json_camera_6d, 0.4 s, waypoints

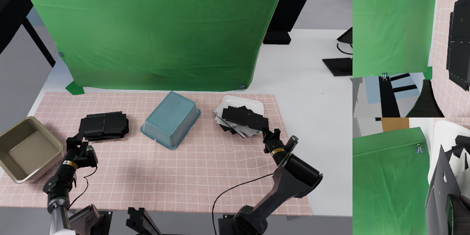R 423 61 959, -8 -66 74, -4 75 66, 1. L -379 90 823, 1 -63 78, 0 78 63, 49. Camera 941, 0 -56 -83
{"right": {"position": [0.423, 0.061, 0.959], "rotation": [0.996, -0.022, 0.090, -0.043, 0.747, 0.664], "gripper": 0.001}, "left": {"position": [-0.379, 0.090, 0.823], "rotation": [1.000, 0.003, -0.008, 0.002, 0.778, 0.628], "gripper": 0.049}}

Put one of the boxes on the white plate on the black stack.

{"right": {"position": [0.420, 0.059, 0.937], "rotation": [0.996, -0.038, 0.086, -0.032, 0.723, 0.690], "gripper": 0.000}, "left": {"position": [-0.379, 0.089, 0.823], "rotation": [1.000, 0.003, -0.008, 0.003, 0.778, 0.628], "gripper": 0.049}}
